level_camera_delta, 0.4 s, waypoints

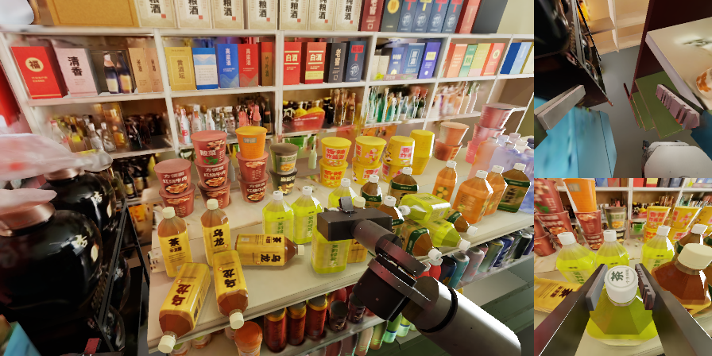R 180 395 576, -14 32 94, 99 0 14, 30. L -455 764 417, -5 68 73, 100 2 5, 78. Base. Camera 604, 0 46 89, 100 0 0

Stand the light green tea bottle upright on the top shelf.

R496507513498500500470 L500500500500500500499 B500500500
